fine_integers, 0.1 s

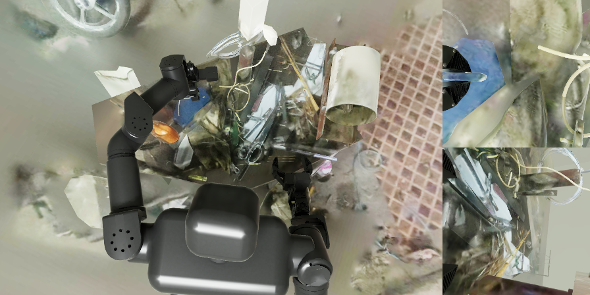R 363 -235 103, 95 13 -30, 13 -99 0, 94. L 614 151 33, 6 -16 -99, -99 -16 -3, 10. Camera 5 3 1254, 30 2 -95, 8 -100 1
36284,-23495,10344,-24607,-1635,-18108,9430,61407,15139,3272,23238,-19777,2204,1049

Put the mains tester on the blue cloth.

36283,-23495,10344,-24607,-1635,-18108,9440,61568,15344,3284,23317,-19744,2203,0
